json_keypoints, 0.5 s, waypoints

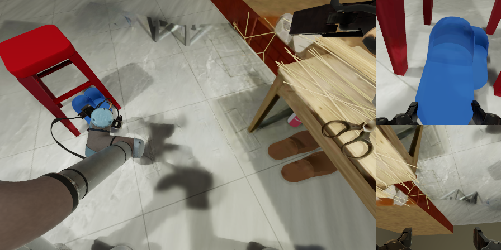R 433 -200 701, 84 0 -54, 0 100 1, 88. L 620 508 98, 38 51 -77, 82 -57 3, 77. Camera 159 9 857, 51 3 -86, 1 -100 -3
{"right": {"points": [332.5, -200.2, 765.5, 433.4, -253.8, 700.3, 433.6, -146.2, 701.0]}, "left": {"points": [574.2, 446.2, 189.7, 660.2, 480.0, 99.0, 580.4, 535.9, 96.5]}}

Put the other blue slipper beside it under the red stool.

{"right": {"points": [332.5, -200.4, 765.4, 433.4, -254.0, 700.4, 433.6, -146.4, 701.0]}, "left": {"points": [577.7, 486.3, 182.3, 658.1, 526.2, 93.8, 595.8, 572.4, 92.0]}}
